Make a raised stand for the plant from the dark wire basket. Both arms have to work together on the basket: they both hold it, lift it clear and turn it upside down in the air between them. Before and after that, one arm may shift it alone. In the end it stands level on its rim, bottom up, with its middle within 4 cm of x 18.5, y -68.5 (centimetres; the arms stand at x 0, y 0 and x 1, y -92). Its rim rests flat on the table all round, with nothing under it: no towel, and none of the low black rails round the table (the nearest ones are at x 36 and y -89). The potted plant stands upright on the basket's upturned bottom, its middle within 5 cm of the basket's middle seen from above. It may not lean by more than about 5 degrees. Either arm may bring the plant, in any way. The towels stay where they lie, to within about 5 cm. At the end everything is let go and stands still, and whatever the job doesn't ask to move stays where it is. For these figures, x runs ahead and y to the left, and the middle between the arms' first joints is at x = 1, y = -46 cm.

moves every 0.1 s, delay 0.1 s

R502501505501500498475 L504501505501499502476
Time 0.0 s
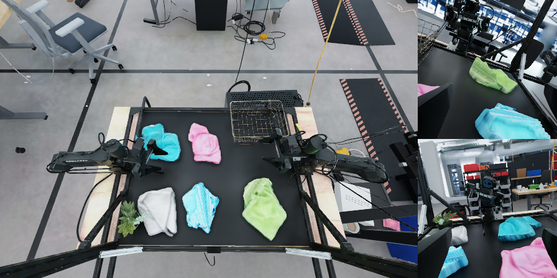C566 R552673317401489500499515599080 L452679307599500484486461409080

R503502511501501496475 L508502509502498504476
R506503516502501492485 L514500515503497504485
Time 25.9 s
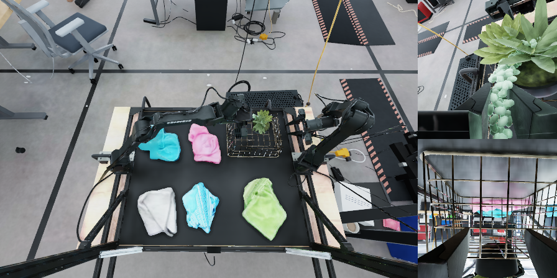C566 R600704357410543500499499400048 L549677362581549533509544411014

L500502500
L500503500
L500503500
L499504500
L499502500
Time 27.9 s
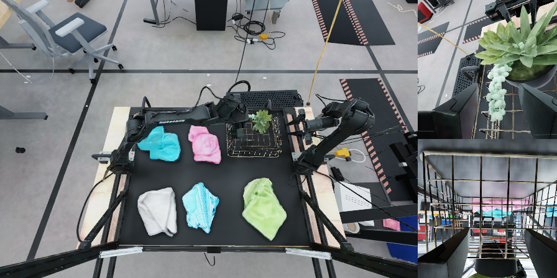C566 R600704357410543500499499400048 L543671358581549533509545411035

L481483489
L485487491
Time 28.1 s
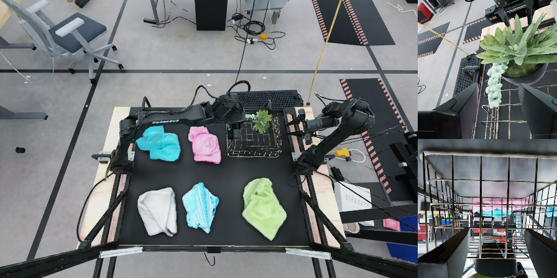C566 R600704357410543500499499400048 L539667355581549533509545411035

L492493496
L497498499
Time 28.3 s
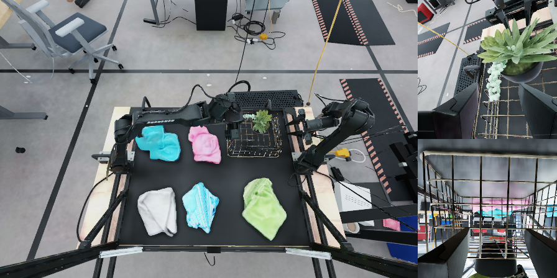C566 R600704357410543500499499400048 L536664354581549533509545411035

hold
hold
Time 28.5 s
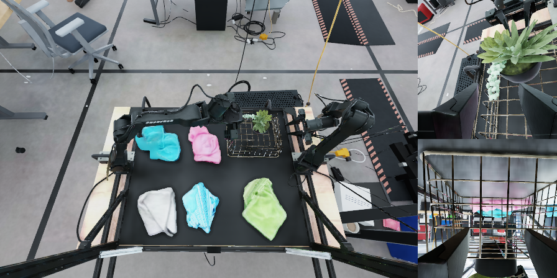C566 R600704357410543500499499400048 L536664353581549533509545411035

hold
hold
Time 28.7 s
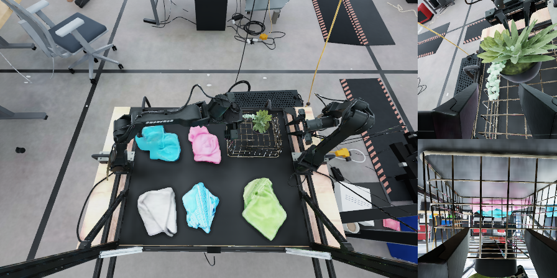C566 R600704357410543500499499400048 L536664353581549533509545411035

hold
hold
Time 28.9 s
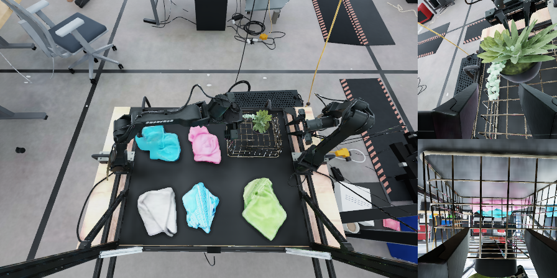C566 R600704357410543500499499400048 L536664353581549533509545411035

hold
hold
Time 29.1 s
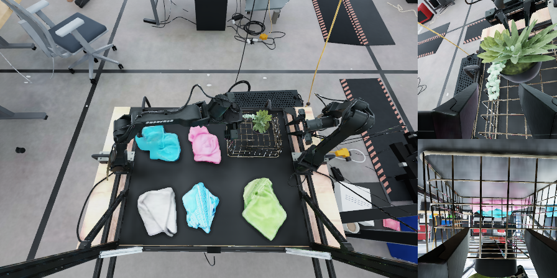C566 R600704357410543500499499400048 L536664353581549533509545411035

hold
hold
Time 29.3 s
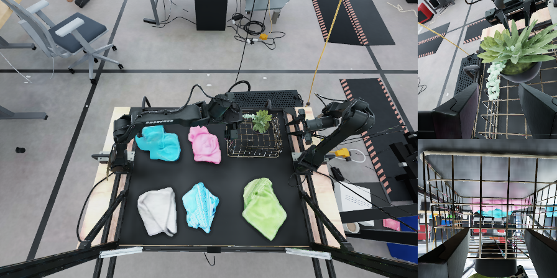C566 R600704357410543500499499400048 L536664353581549533509545411035

hold
hold
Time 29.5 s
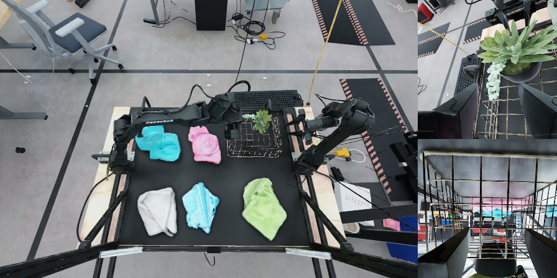C566 R600704357410543500499499400048 L536664353581549533509545411035

done
